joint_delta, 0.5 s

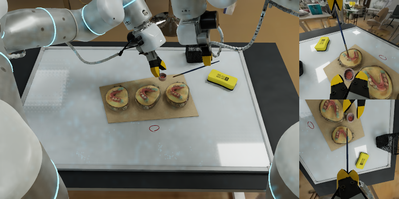R joints -103 49 5 92 -88 -7 59, 765 -192 178, -7 -23 -97, 96 -28 0, 3. L joints 89 26 30 64 35 16 22, 823 -43 74, -42 -49 -76, -76 65 0, 30. Camera 62 29 838, 64 -2 -77, -3 -100 0

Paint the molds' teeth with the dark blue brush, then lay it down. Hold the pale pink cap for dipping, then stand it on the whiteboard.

R497479508480505497512497 L500500500500500500500470
